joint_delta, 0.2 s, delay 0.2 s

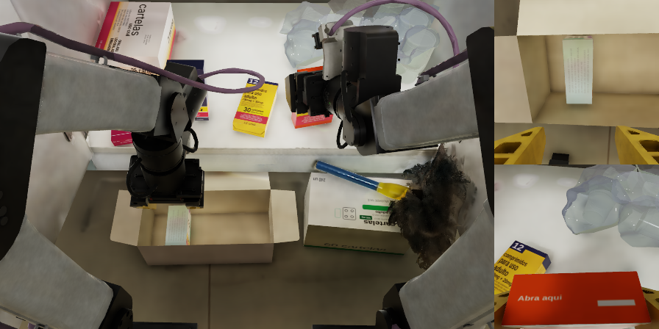R joints 9 90 34 26 -4 -2, 405 -104 244, 84 21 -51, 23 -97 -1, 71. L joints -16 87 40 -40 -5 -18, 221 132 159, 6 7 -100, 5 -100 -7, 49. Camera -89 3 711, 57 2 -82, 2 -100 -1

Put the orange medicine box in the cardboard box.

R500449518420491513497 L517461486508531558501
